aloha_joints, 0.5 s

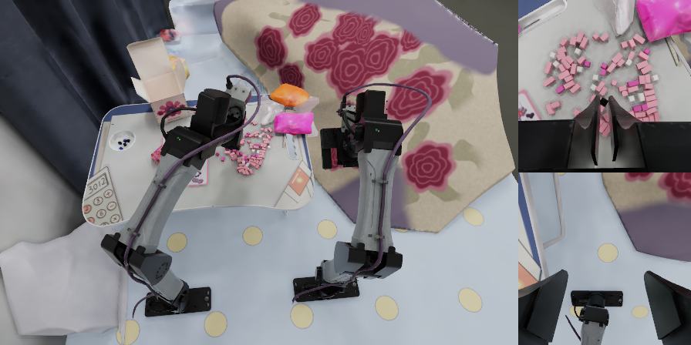R joints -12 86 110 -88 -6 -9, 274 -276 27, 45 1 -89, -2 -100 -2, 87. L joints -32 96 112 -53 -1 0, 374 -1 63, 69 -42 -59, -52 -86 0, 10. Camera -116 -25 702, 49 -3 -87, -9 -100 -2
[-0.559, 1.669, 1.961, -0.924, -0.016, -0.008, 0.11, -0.209, 1.499, 1.915, -1.529, -0.106, -0.159, 1.00]

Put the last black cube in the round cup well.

[-0.444, 1.620, 2.009, -0.908, -0.023, -0.006, 0.04, -0.209, 1.499, 1.915, -1.529, -0.106, -0.159, 1.00]
